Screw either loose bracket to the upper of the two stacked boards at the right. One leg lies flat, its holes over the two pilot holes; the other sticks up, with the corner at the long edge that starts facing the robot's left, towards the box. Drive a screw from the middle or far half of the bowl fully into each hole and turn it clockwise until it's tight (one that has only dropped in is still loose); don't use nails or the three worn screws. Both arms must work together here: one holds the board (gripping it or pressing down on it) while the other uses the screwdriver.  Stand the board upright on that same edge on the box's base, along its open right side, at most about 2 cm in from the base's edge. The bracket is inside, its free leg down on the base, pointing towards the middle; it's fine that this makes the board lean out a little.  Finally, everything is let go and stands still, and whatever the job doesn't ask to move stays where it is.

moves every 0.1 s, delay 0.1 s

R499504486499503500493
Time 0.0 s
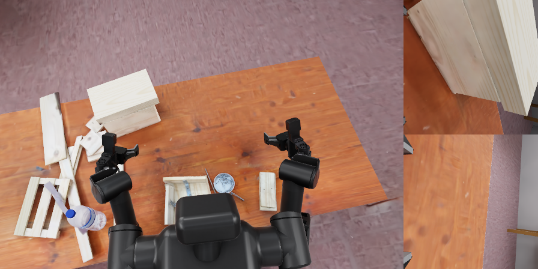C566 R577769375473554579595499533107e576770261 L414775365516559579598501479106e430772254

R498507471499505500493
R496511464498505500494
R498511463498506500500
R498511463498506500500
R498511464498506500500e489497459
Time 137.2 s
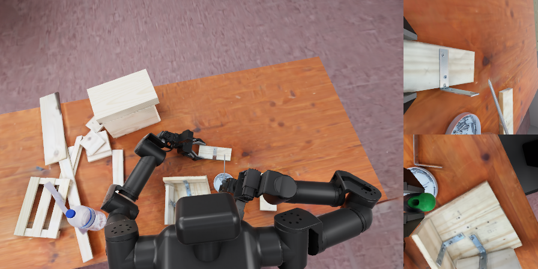C566 R519772305467594510410466526025e622724283 L499805361581558491488501401064e422758289

R502527480510487491490e491524494
R501527480509487491490
R500528483509487491490
R499528486510487491490
R497528488510487491490
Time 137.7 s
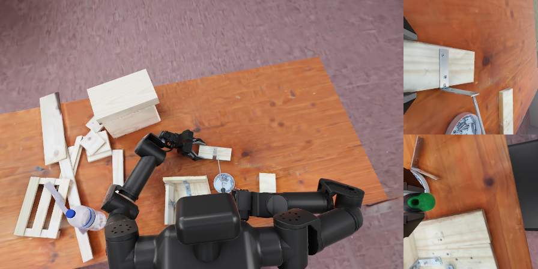C566 R520785299480595524402479498025e617734282 L499805361581558491488501401064e422758289

R495528489510487491490
R494527492509488492490
R494524493506490493490
R495518496504494495490
R497514497503497497490
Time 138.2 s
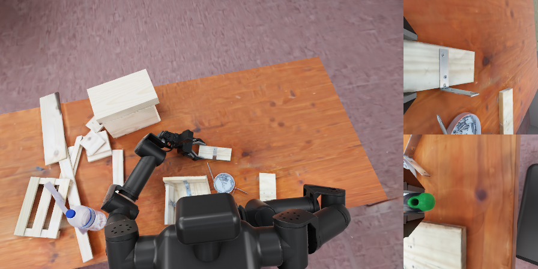C566 R517797296487592537403496476025e610743283 L499805361581558491488501401064e422758289

R499513497501498498490
R499512496500498499490
R499510497
R499508497500499499490
R500507497
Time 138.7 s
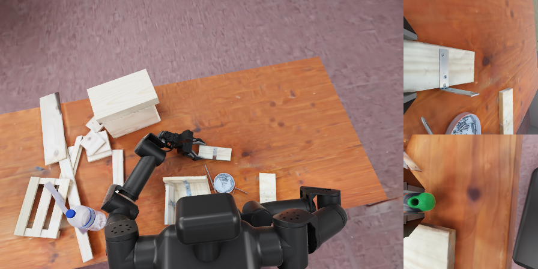C566 R517802296488591539404499473025e608745282 L499805361581558491488501401064e422758289

R500507497
R500508497
R500507498
R500505497499500500514
R501505497499500500512
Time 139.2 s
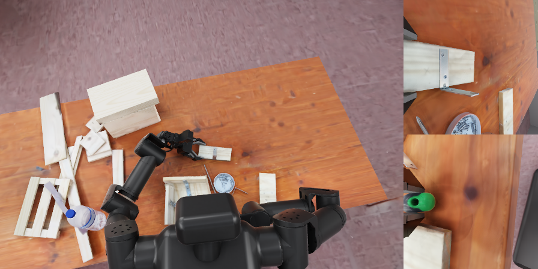C566 R516804296488591540404499472025e608746282 L499805361581558491488501401064e422758289

R502505497499500499510
R501502498
R501502497
R500501497
R500501498
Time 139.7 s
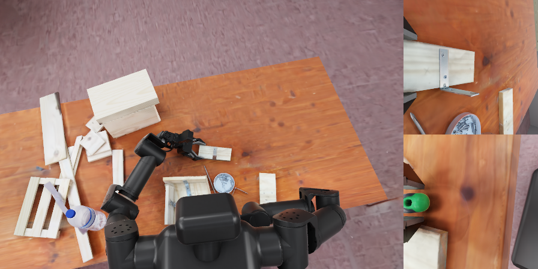C566 R516805296488591540404500472035e608746282 L499805361581558491488501401064e422758288

hold
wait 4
R500486503 L500486499504503499490
R499471506499499500500 L500472498508506498490
R497463515498496501506 L499469499513508497490
R497464519497495501506 L499473499515509497490
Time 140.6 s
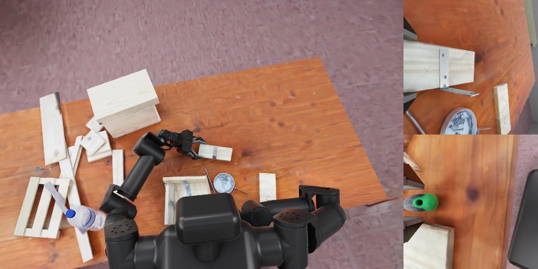C566 R516799295488593536404499471036e608744285 L500798360582556490482509402064e420757288

R499465524497494501500 L498478498516510498490
R499466524497493501500 L498479497516511498490
R500466526497493501500 L498480497516510497490
R500467526497492501500 L499481497516510497490
R501468528497493500500 L499483497516510497490
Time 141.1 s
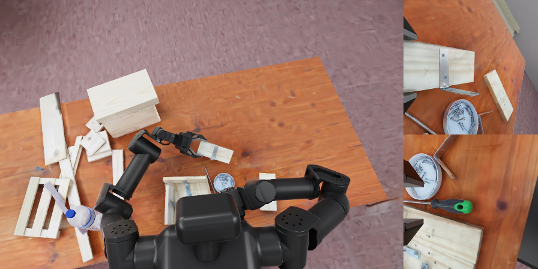C566 R516784303484596523409494459041e609734296 L500786359584554491466537413064e417755289

R502469527497493500500 L498483497515510497490
R501471527497493501500 L497485497515509497490
R502473526496493500500e498472517 L497486497516509497490
R502475526496493500500e496473517 L498487497516509497490
R502477525496493500500 L498487497515509498490
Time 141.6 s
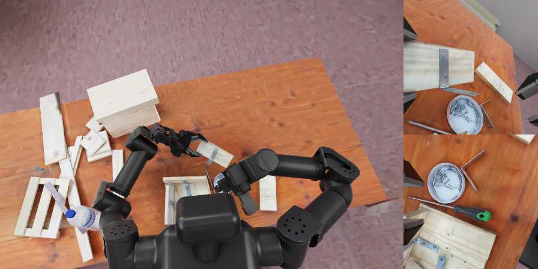C566 R518770313481598510415489448041e608721304 L500778356585551490455562435064e416753291

R501480524495493500500 L498488497515509497490
R500482524495493500500 L498488497516510497490
R499485524495493500500 L499490496515510497490
R499488522495493500500 L500489496515510497490
R498492522495493500500 L499491496515509497490
